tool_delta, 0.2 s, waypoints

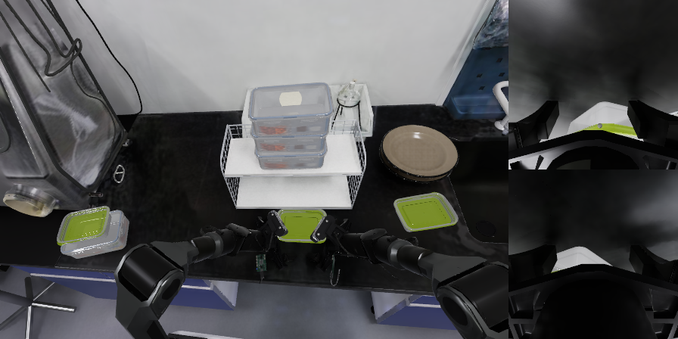R 95 796 313, -49 79 37, -61 -1 -80, 85. L -13 795 322, 58 78 25, -41 1 91, 86. Camera 813, -10 79 61, 99 13 0

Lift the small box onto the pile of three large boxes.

R492498500502498500501 L497504499497499500501
